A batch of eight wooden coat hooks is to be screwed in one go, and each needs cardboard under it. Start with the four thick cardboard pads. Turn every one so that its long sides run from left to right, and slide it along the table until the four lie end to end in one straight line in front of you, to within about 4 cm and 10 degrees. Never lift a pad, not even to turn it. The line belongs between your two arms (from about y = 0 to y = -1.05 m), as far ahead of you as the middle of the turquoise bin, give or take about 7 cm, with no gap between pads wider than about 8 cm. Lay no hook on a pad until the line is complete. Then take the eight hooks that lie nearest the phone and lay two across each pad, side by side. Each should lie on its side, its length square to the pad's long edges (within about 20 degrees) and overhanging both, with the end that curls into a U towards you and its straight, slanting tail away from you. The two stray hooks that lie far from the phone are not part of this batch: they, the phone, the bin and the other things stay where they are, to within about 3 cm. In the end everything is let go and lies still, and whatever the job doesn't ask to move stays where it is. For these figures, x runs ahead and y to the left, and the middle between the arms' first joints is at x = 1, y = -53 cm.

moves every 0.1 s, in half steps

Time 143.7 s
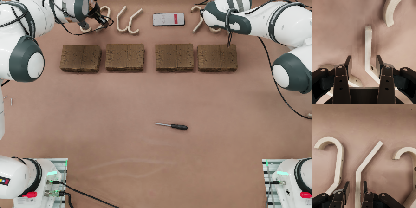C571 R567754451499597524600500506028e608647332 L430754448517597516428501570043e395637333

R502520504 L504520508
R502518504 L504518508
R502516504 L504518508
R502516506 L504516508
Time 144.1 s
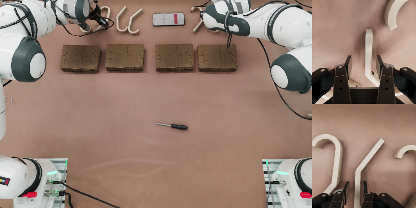C571 R567757451499597524600500506028e608649332 L430757447516598515428501570043e395639334

R500510506 L504510510
R500506506 L504506510
R500502506 L504500510
R502498506 L504500510
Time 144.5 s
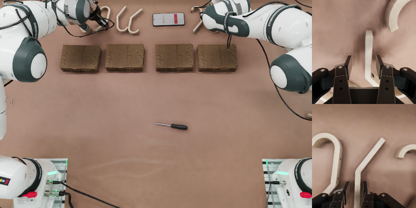C571 R567758451499597524600500506028e607650332 L430758448516598515428501570043e396640334

R502498506 L504498508
R502498506 L504500508
R502500506 L504500508
R502500504 L504500508
R502500504 L504500508
R502500504 L504500508
R502500504 L504500504
R502500504 L504500502
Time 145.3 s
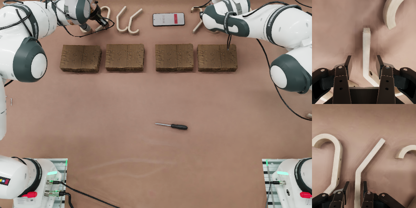C571 R567758451499597524600500506028e608650332 L430758449516597517428500569043e396640334

R502500504 L504500498
R502500504 L504500498
L504500498
L504500496
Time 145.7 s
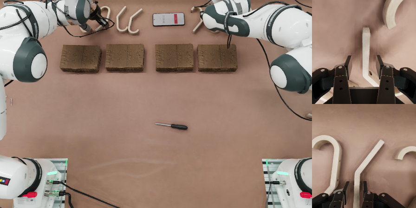C571 R567758452499597524600500506028e608650333 L430758449516597517428500569043e396640334

L504500496
L504500498
L504500496
L504500496
R500500498500502500472 L504500496500502500460
R500500498500502500472 L504500496500502500460
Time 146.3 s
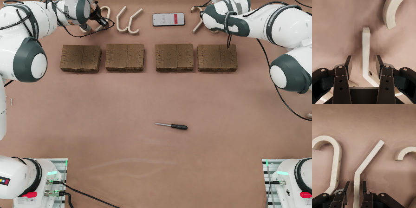C571 R567758452499597524600500506018e608650333 L430758449517597517428500569035e396640334

R500500498500502500474 L504500496500502500460
R500500498500502500491 L504500496500502500473
R500502498500502500491 L504500496500502500488
R500502498500502500491 L504500496500502500489
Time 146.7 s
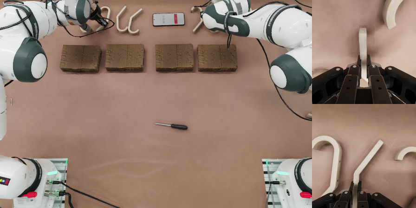C571 R567758452499597524600500506010e608650333 L430758449517597517428500569010e396640334

L504500496500502500489
L504500498500502500489
hold
hold
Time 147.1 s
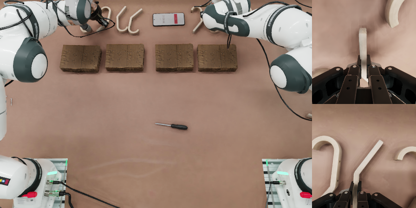C571 R567758452499597524600500506010e608650333 L431758449517597517428500570010e396640334

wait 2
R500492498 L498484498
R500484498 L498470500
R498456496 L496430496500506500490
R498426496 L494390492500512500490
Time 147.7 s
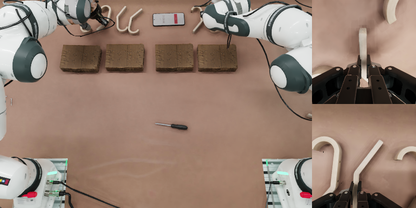C571 R567757452498597525600500505010e608649332 L431755450517597518430499571010e395639333

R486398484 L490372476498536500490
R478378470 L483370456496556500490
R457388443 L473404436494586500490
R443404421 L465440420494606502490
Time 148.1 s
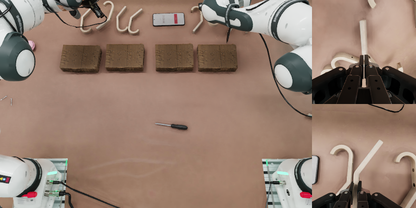C571 R561742451497597526600502505010e607642329 L431738447522597513455499590002e391631330

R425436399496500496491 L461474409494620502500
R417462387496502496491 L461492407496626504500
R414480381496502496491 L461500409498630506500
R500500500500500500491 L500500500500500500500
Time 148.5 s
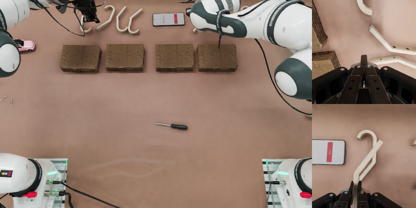C571 R545738438497597524600502504010e602635323 L427737437527596497515499599000e384628330

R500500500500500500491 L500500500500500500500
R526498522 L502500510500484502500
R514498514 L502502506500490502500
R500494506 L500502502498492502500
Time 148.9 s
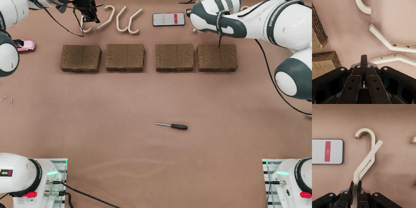C571 R548738438498597524600502502010e602635323 L428737438528596498514498599000e384628330

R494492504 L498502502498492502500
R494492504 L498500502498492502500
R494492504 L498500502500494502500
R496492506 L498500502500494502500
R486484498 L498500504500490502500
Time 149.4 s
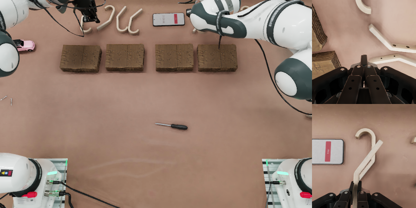C571 R547738438498597524600502502010e602635323 L428737438528596498514498599000e384628330

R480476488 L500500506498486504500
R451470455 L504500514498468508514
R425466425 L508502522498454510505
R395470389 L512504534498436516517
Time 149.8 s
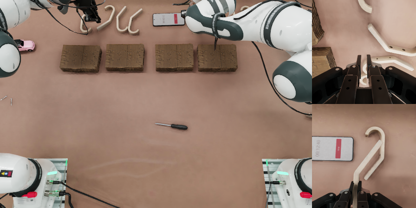C571 R538736434496597525600503504010e599634321 L429737440526596501499499600009e386629330

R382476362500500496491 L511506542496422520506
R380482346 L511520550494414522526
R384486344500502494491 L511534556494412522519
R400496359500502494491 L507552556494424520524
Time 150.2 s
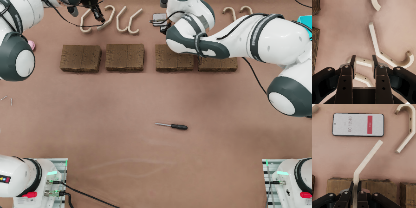C571 R515735412496597524600503504010e591631312 L433739444518598506459502591031e393632331

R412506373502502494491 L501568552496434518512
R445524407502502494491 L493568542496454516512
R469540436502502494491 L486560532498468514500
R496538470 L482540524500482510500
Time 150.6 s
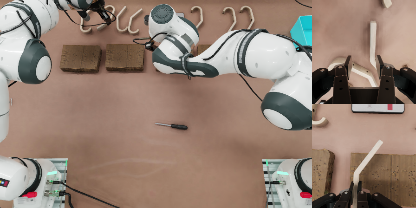C571 R502738397498597524600501504010e585630306 L435748448513599506441503581044e398641334

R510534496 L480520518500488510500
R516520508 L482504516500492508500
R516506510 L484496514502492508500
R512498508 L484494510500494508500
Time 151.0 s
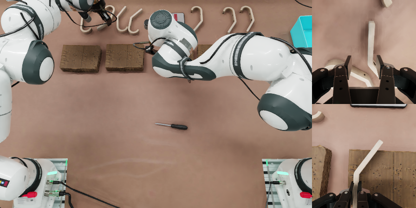C571 R503744395499597524600500503010e584632306 L435751449512599507439502579044e399644335

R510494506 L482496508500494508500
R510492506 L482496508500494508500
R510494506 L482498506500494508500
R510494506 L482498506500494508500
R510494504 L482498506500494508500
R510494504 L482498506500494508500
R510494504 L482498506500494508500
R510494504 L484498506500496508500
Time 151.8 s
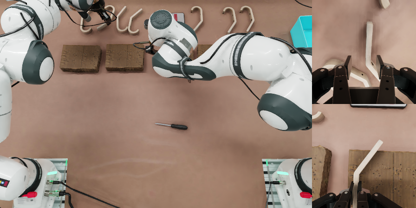C571 R503743396499597524600500503010e584632306 L434751450511599507437502578044e398644335

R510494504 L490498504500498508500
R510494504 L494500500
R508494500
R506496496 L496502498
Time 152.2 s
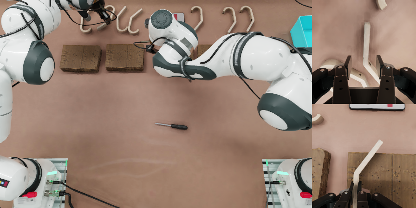C571 R503743397499597525600500503010e584632306 L433751450510599508437500578044e399645335

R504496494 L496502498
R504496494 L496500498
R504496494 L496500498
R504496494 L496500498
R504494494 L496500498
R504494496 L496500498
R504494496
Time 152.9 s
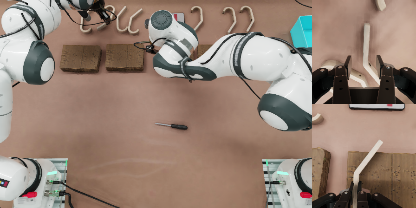C571 R503743396499597525600500503010e584632306 L433751450509599507437500578044e399645335

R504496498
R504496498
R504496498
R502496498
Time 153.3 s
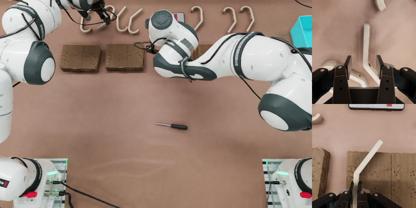C571 R504743396499597525600500503010e584631306 L433751450508599507437500578044e399645335

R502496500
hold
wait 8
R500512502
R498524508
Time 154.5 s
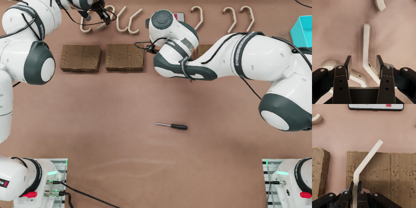C571 R504743396499597525600500503010e584631306 L433751450508599507437500578044e399645335

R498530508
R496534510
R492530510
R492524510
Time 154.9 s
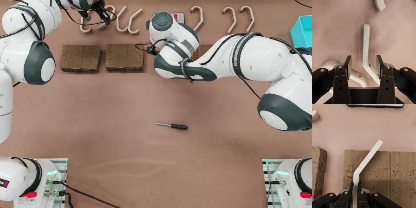C571 R505745396500597525600499503010e584632306 L433751450508599507437500578044e399645335

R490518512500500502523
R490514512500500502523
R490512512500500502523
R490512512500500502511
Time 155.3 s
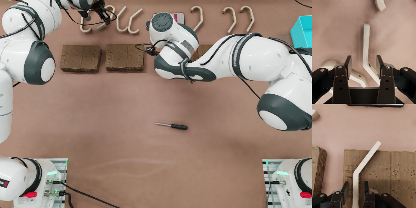C571 R505746396500597524600499503033e584632306 L433751450508599507437500578044e399645335

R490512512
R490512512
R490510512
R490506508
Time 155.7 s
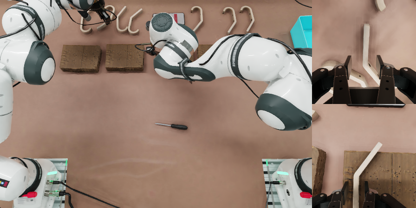C571 R504747397500597525600499503033e583634307 L433751450508599507437500578044e399645335

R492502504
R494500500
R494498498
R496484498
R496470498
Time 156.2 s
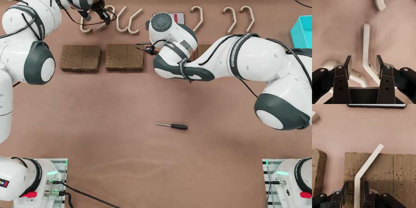C571 R504748398500597525600499503033e583635307 L433751450508599507437500578044e399645335

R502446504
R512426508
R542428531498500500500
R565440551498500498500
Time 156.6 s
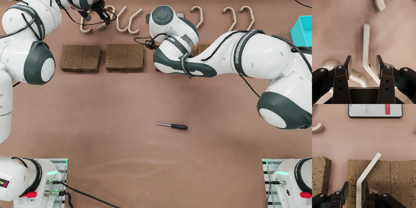C571 R503741401498596527600501502033e584633307 L433751450508599507437500578044e399645335

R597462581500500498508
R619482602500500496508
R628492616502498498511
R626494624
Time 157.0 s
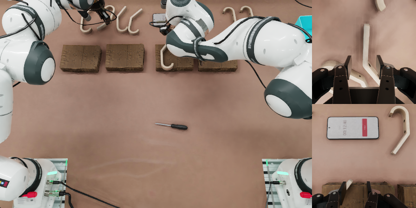C571 R522737419500596529600500500042e591632313 L433751450508599507437500578044e399645335

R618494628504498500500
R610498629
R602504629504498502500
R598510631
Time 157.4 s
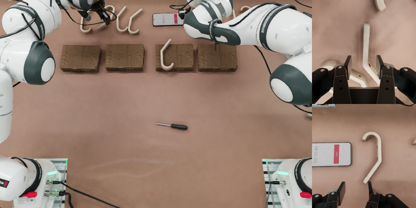C571 R543736440502595532600498499044e598636321 L433751450508599507437500578044e399645335

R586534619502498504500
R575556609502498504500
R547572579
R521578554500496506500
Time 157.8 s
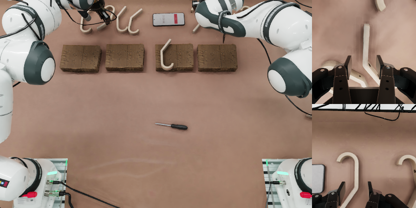C571 R558743456504594534600497497044e603646329 L433751450508599507437500578044e399645335

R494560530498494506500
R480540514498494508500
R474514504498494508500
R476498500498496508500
